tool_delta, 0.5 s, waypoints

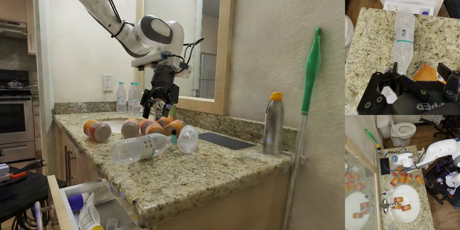R -55 109 665, -17 89 -42, -73 17 66, 84. Camera 211, 0 15 99, 100 -3 0

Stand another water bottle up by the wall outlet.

R544466531503515509501
